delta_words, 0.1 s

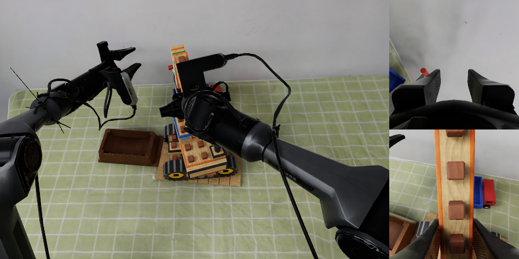R -36 507 405, -17 70 70, 97 -1 24, 31. L -194 533 576, 60 20 78, -18 -91 37, 38. Camera 711, -4 84 54, 100 5 0

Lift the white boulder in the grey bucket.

R close 4 L right 26 down 13 away 2 tipaway 1 cw 5 open 1
